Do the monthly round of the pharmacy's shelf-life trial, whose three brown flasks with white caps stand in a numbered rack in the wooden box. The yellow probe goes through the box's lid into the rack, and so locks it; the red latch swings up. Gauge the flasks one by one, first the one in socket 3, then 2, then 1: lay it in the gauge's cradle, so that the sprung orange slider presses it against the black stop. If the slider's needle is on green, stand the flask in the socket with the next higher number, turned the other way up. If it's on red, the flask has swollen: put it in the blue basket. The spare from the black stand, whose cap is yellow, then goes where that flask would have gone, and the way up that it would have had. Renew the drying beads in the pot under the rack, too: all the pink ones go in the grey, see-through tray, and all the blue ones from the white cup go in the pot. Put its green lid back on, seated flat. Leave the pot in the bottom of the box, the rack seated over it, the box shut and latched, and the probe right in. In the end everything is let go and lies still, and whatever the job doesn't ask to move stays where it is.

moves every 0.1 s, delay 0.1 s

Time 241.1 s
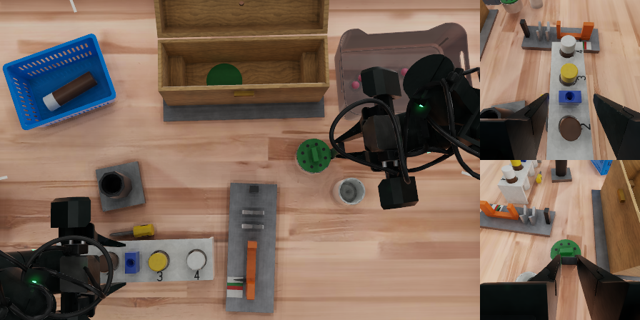C584 R535684277428569491488501599016 L461690234567574502504500400049

R474453525500503501490
R474454525
R475454524500502500490
R475454524500502500490
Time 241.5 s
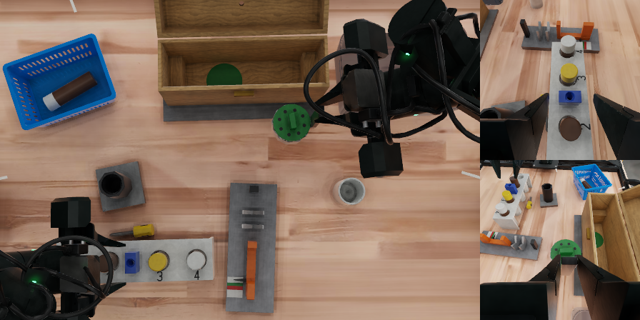C584 R525666287427568493492501600016 L461690234567574502504500400049

R485471515
R495490505
hold
hold
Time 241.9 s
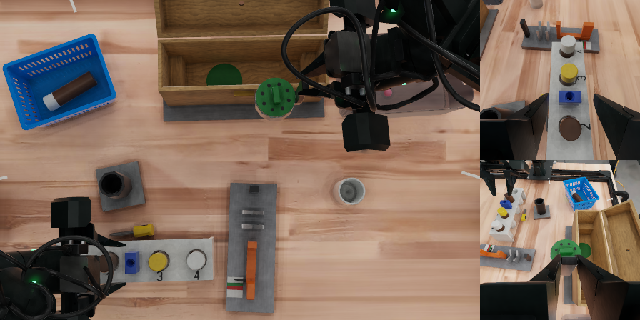C584 R521659291427568494493501600016 L461690234567574502504500400049

hold
hold
hold
hold
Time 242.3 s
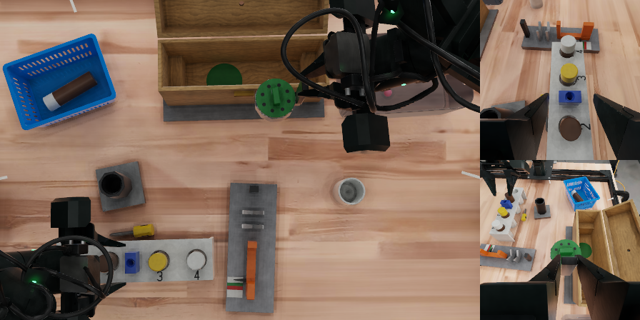C584 R521659291427568494493501600016 L461690234567574502504500400049

hold
R494500505
R481504518500502500490
R466508531501503500490
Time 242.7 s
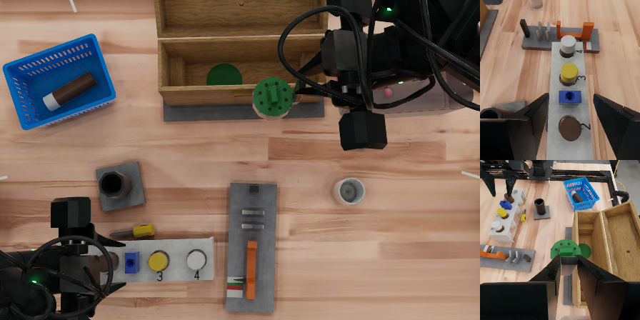C584 R518659293427568494493501600016 L461690234567574502504500400049

R459513539501504501490
R462515538500504501490
R474512526
R489506511
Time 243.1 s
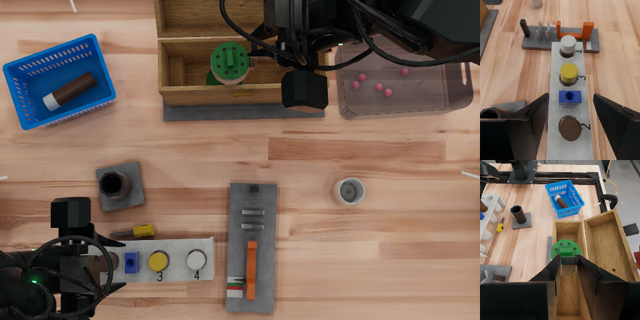C584 R503666307427568498498501600016 L461690234567574502504500400049

R498501503
hold
hold
hold
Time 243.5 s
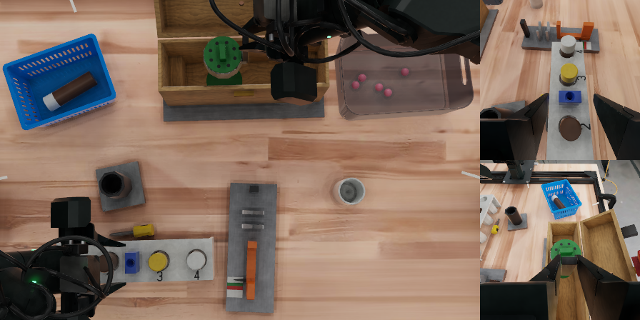C584 R503666308427568498498501600016 L461690234567574502504500400049

hold
hold
hold
hold
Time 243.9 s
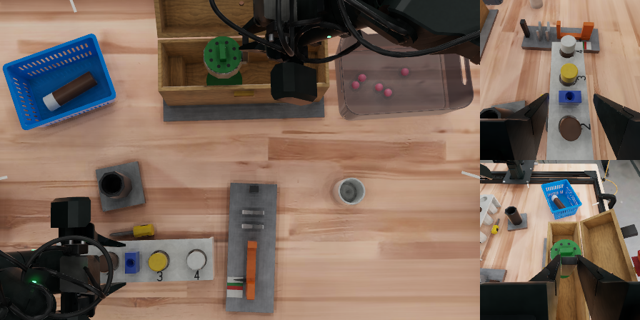C584 R503666308427568498498501600016 L461690234567574502504500400049

hold
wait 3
R499506499
R499512500
R499516500501501500490
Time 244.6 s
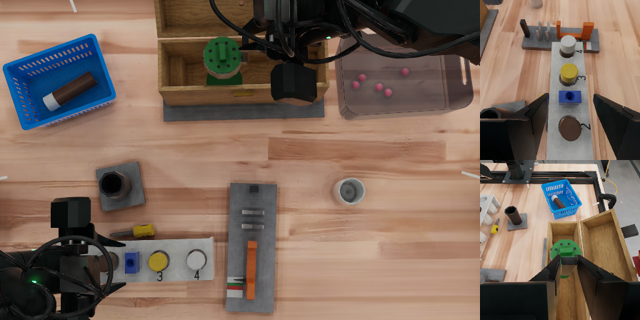C584 R503668307427568498498500600016 L461690234567574502504500400049

R499514500
R499515500
R499515500
R500516500
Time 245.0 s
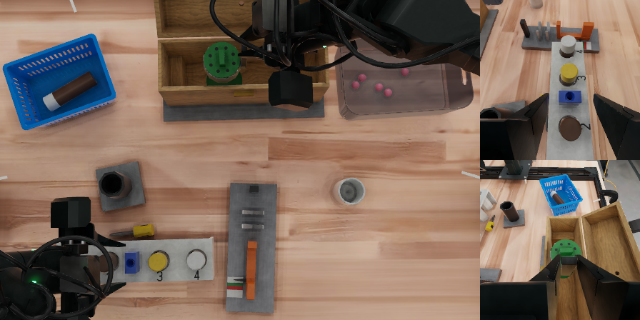C584 R502673307426568499498499600016 L461690234567574502504500400049

R500516500
R500516501
R500510501
R500510500
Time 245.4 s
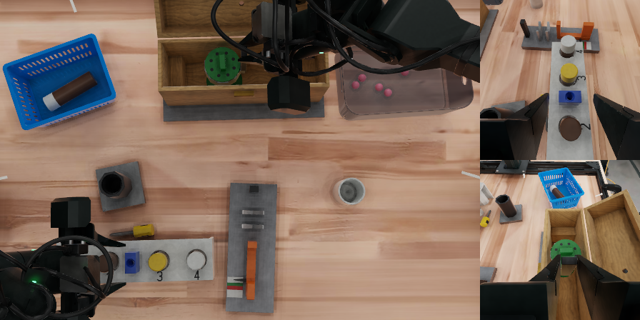C584 R502679307427568499498499600016 L461690234567574502504500400049

R500512500
R500515500
R500514500
R500512501
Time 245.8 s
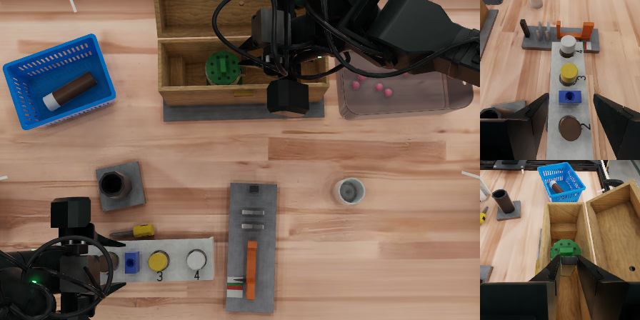C584 R502683307427568499498499600016 L461690234567574502504500400049

R500511500
R500507500
R500507500
R500507500
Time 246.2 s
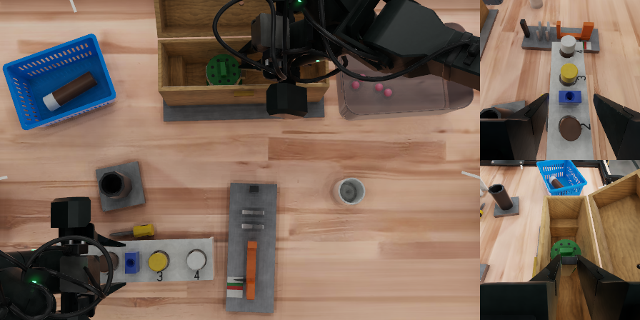C584 R502686307426568499498499600016 L461690234567574502504500400049

R500509501
R500509500
R500507501
R501506500
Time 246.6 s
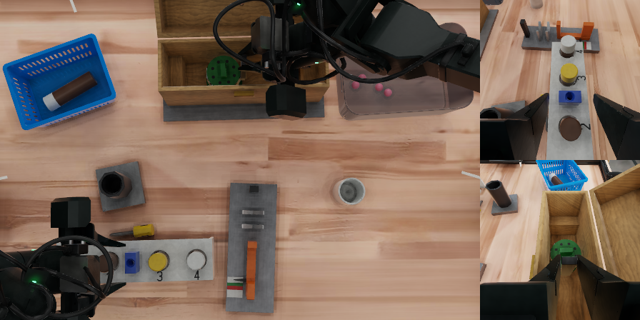C584 R502689307427568499498499600016 L461690234567574502504500400049

R500505500
R500505500
R500505500
R501505501
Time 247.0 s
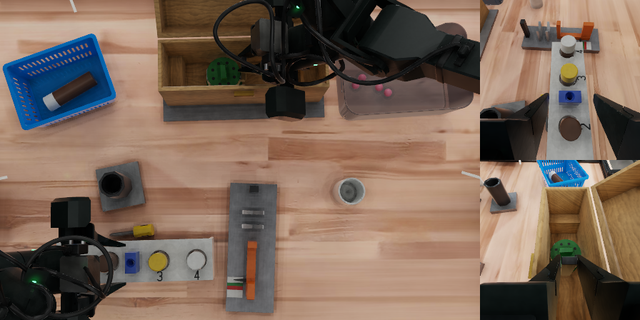C584 R502691307426568499498499600016 L461690234567574502504500400049

R500505501
R500504500
R500504500
R500505500
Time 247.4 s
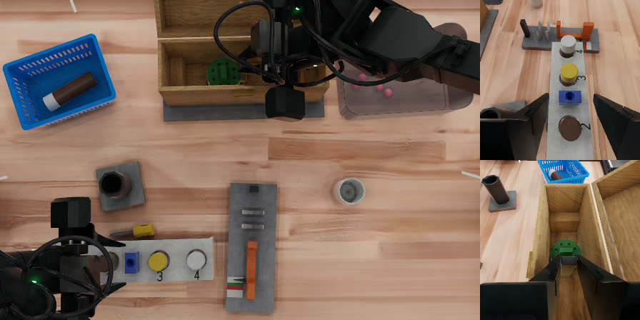C584 R502692307427568499498499600016 L461690234567574502504500400049

R500505500
R500506500
R500505500
R501504500
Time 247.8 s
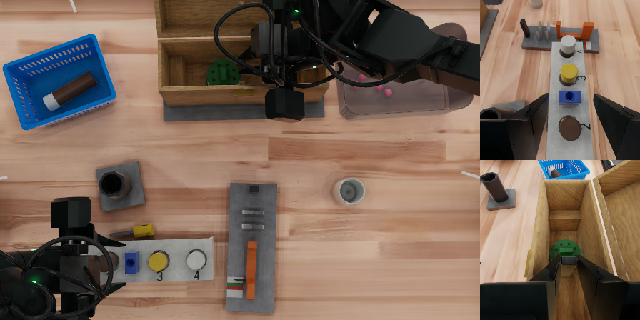C584 R502694307427568499498499600016 L461690234567574502504500400049

R501502499500500499514
R500502500500500499513
R500501501500500500511
hold
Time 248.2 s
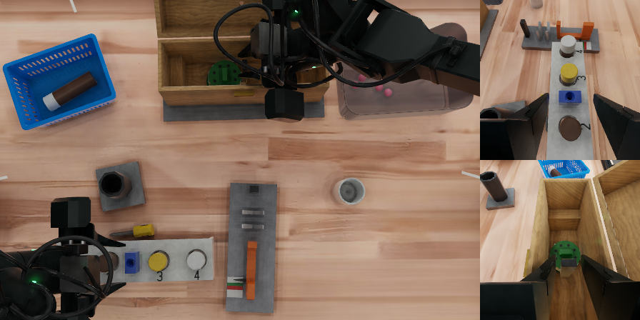C584 R502694307427568499498499600027 L461690234567574502504500400049

R501503500
hold
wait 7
R501483499
R502467498499500499500
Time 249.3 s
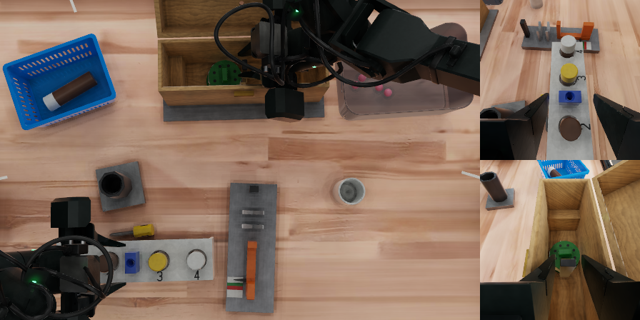C584 R503693307427568499499500600027 L461690234567574502504500400049

R504464501501508501513
R506471502502515503513
R509479503502520504508
R510479504502520505500
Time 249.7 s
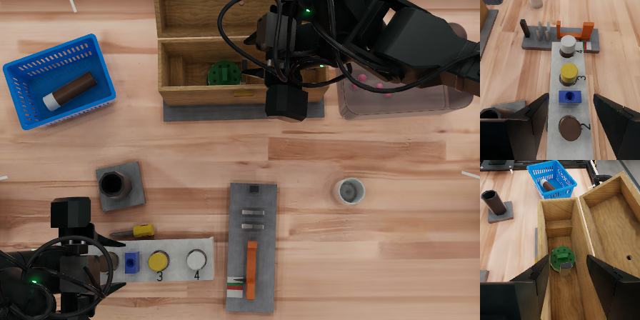C584 R505681307427567512515498599040 L461690234567574502504500400049

R510480504502519505500
R511481504502519504500
R511483503502520504500
R512484504502520504500
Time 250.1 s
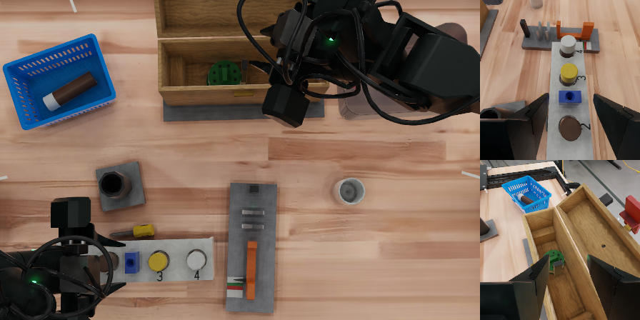C584 R509675309430563534540496591040 L461690234567574502504500400049

R512485504502519504500
R513485505502519504500
R513486504502520504500
R513487504502520504500
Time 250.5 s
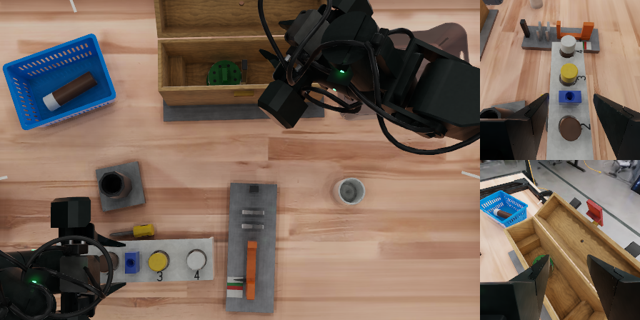C584 R514669311439558554564495577040 L461690234567574502504500400049

R513487504502520505500
R513486503502519505500
R513486503502519504500
R513485503502519504500
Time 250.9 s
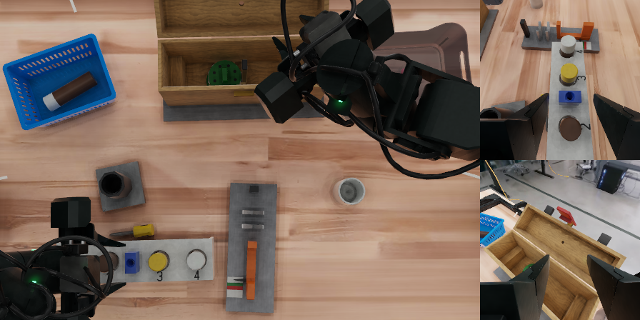C584 R519665312453553571582496557040 L461690234567574502504500400049

R513485504502520504500
R513485504502520504500
R508490502501512503500
R503495501500504502500
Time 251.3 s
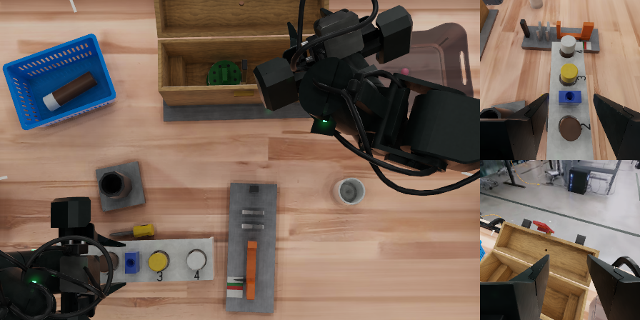C584 R524659314470549582594499534040 L461690234567574502504500400049

R499498500
R498498500
R499498500
hold
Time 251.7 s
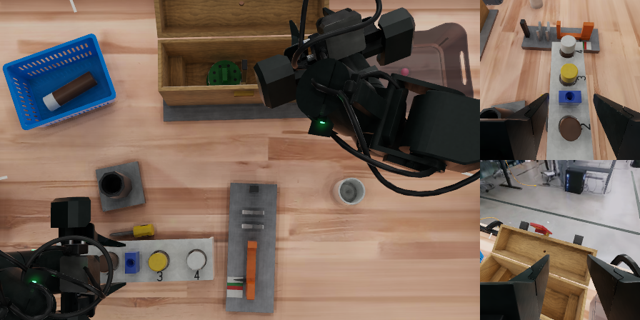C584 R523660313469549581593500536040 L461690234567574502504500400049

hold
L502507500
L504513500
L504514500
L503512500
L502508500
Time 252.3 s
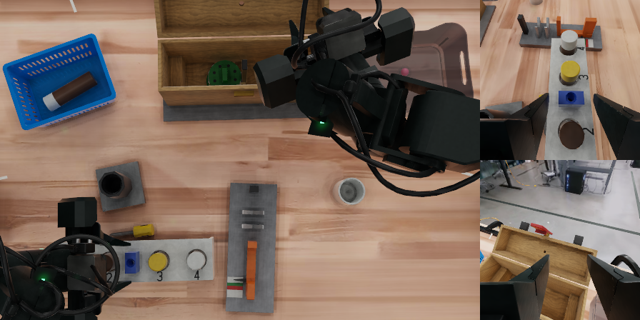C584 R523659313469549581593500536040 L462694234567574502504499400049

L501507500
L501506500
L501506500
L501506500
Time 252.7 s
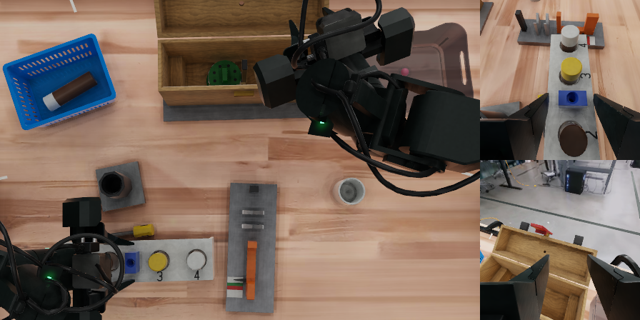C584 R523659313469549581593500536040 L463697234567574502504499400049

L501505500
L501505500
L501503499500500500460
L500502499500500500460
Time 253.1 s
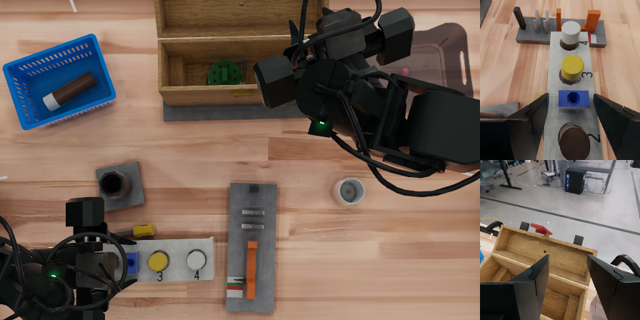C584 R523659313469549581593500536040 L463698234567574502504499400037

L499501500500500501463
L500501501500500501471
L500500500500500500471
L500501500500500500471
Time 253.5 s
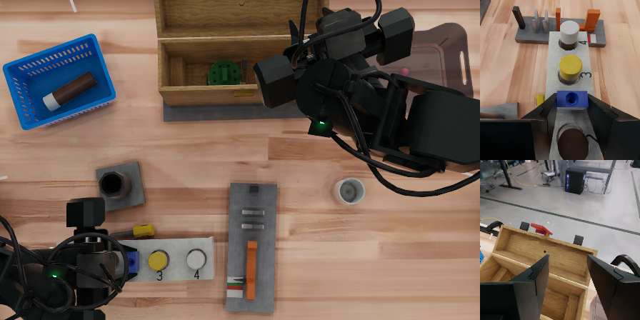C584 R523659313469549581593500536040 L463698234567574502504499400030

hold
hold
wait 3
L500485500
L499471500
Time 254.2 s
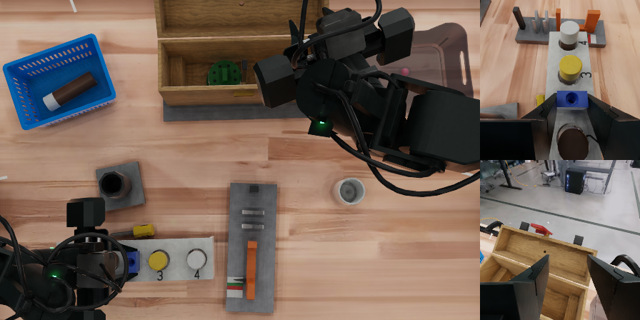C584 R523659313469549581593500536040 L463697234566575502504500400030

L513463515
L525465530
L526472534501501499490
L521478529
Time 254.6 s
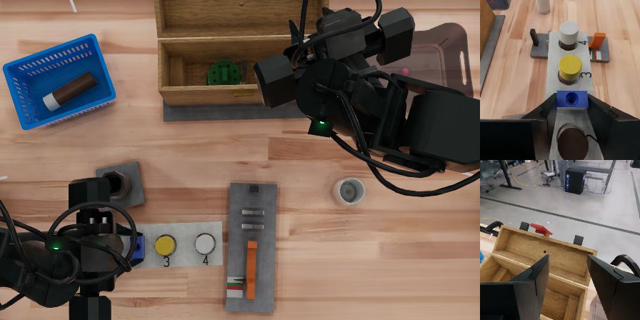C584 R523659313469549581593500536040 L470685243566575502504500400030

L519482527
L519482529
L518483530
L518483530
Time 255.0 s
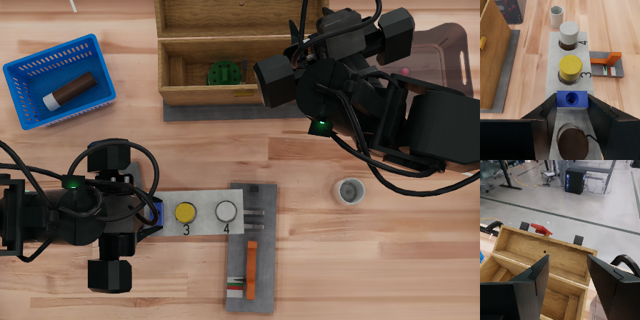C584 R523659313469549581593500536040 L477680255565576502504499400030

L518484530501500499490
L518484530
L518485531
L518486531
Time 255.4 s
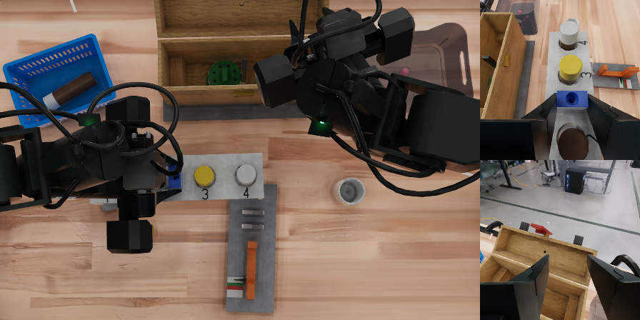C584 R523659313469549581593500536040 L483675267566576502504499400030

L518486532
L517487531
L517488532
L517489532501501499490
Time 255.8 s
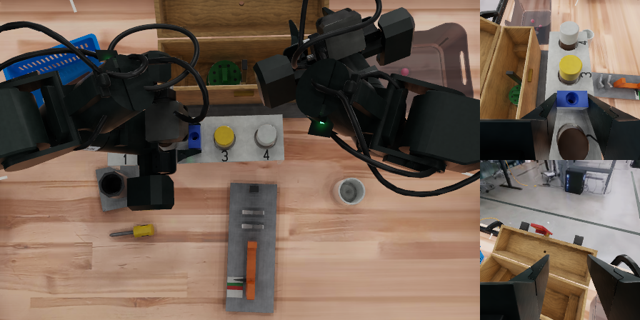C584 R523659313469549581593500536040 L490671279566575502504499400030

L518489532
L518490532
L517492532
L516493529
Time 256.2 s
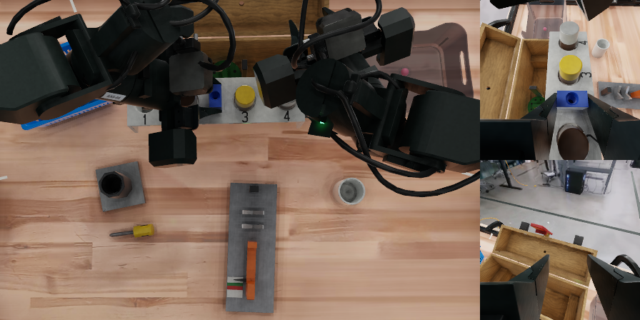C584 R523659313469549581593500536040 L497669292566575502504499400030

L511494519
L509496515
L509496515
L509496516
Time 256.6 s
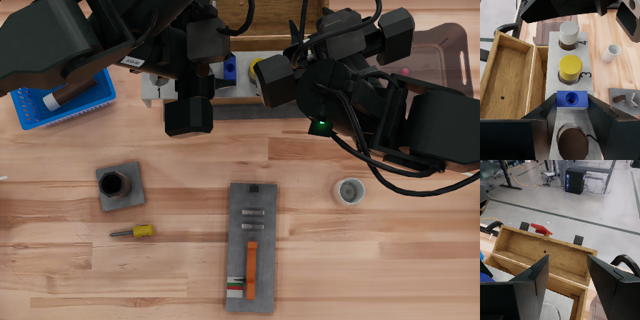C584 R523659313469549581593500536040 L501669300566575501504499400030

L508496513
L506496510
L505496508
L504496506
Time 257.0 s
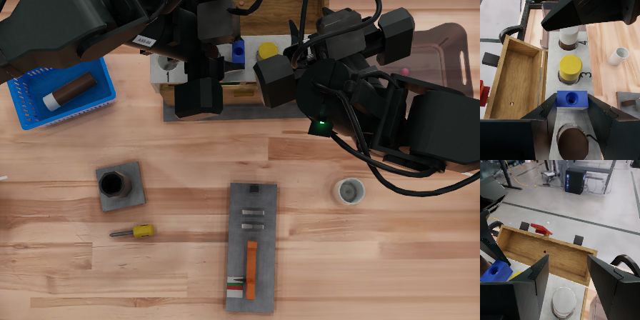C584 R523659313469549581593500536040 L503669304566575501504499400030

L504496505
L503496504
L503496504
L503495504
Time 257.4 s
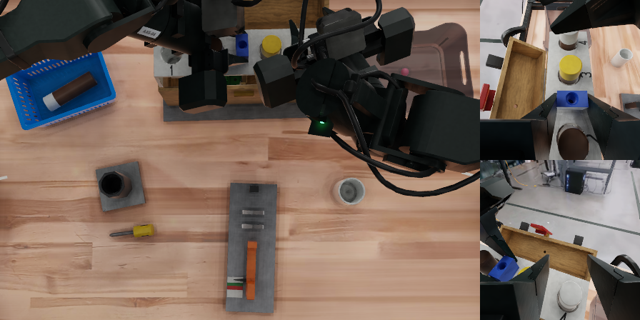C584 R523659313469549582593500536040 L504669306566575501504498400030

L503496504
L502496503
L501497501
L501496500
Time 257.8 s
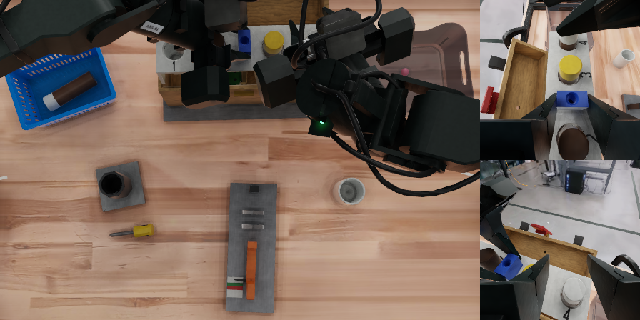C584 R523659313469549581593500536040 L504669307566575501504498400030

L501496500
L501496500
L501496500
L500497500
hold
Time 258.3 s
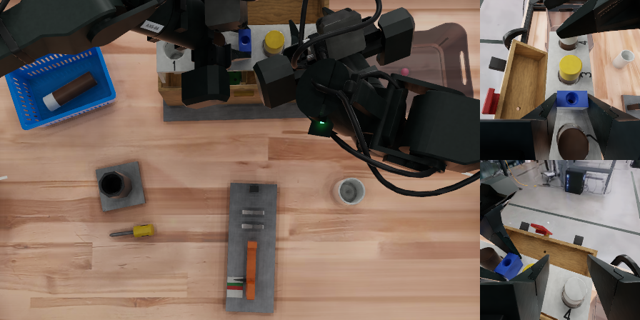C584 R523659313469549581593500536040 L505668307566575501503499400030

hold
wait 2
L500505499501500499490
L501510499
L500516500
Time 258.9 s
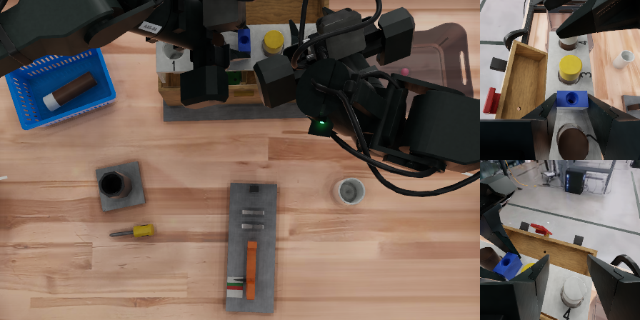C584 R523659313469549582593500536040 L505670307567574502503500400030

L500516500
L500521500
L500521500
L500515500
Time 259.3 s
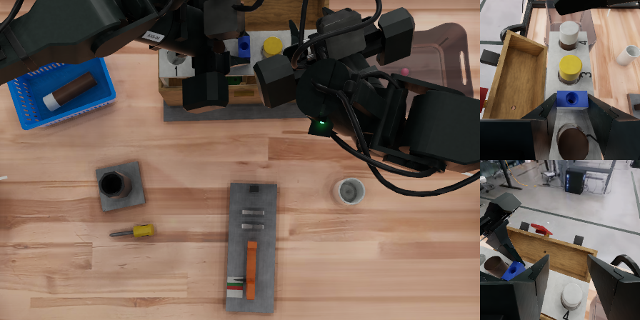C584 R523659313469549581593500536040 L504677307567574502503500400030

L500512500
L501512500
L500512501
L500511501
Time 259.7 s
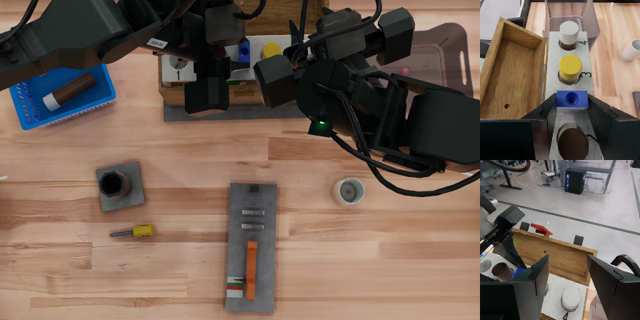C584 R523659313469549581593500536040 L505682307567574502503500400030

L500506501
L500504500
L500505500
L500507500
